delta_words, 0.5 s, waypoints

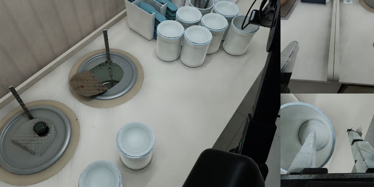R 466 577 703, 20 81 55, 94 -1 -34, 44. L -170 549 -257, -80 20 56, 58 0 82, 101. Camera 716, 0 83 55, 100 0 0

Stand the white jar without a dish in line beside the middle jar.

R left 1 down 14 tipnear 1 close 44
